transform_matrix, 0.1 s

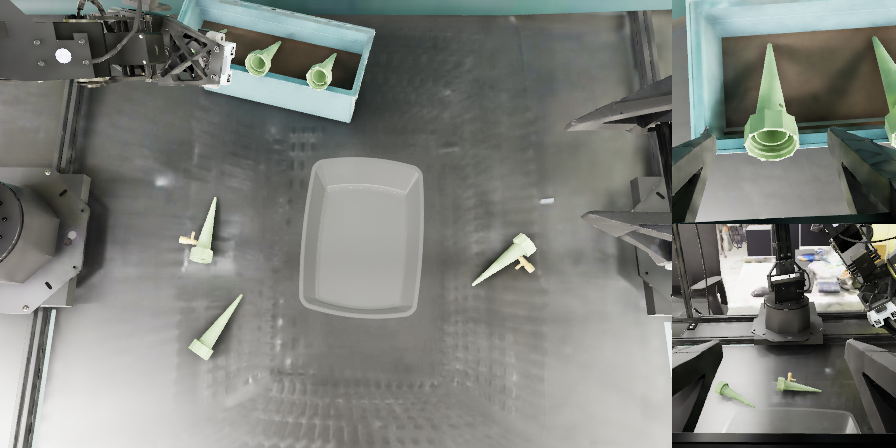R -1 -186 327, 0 100 9, 100 0 -3, 68. L 222 201 148, 57 -14 -81, -26 -96 -2, 59. Camera -133 1 686, 23 4 -97, 2 -100 -3
right matrix: 0.025 1.000 -0.001 -0.001 -0.090 0.004 0.996 -0.186 0.996 -0.025 0.090 0.327; gripper: 0.068
left matrix: 0.779 -0.264 0.568 0.222 -0.225 -0.964 -0.139 0.201 0.585 -0.019 -0.811 0.148; gripper: 0.059

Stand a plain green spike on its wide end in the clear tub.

right matrix: 0.025 1.000 -0.001 -0.001 -0.091 0.004 0.996 -0.186 0.996 -0.025 0.091 0.327
left matrix: 0.781 -0.269 0.563 0.225 -0.234 -0.963 -0.134 0.200 0.579 -0.027 -0.815 0.140; gripper: 0.058
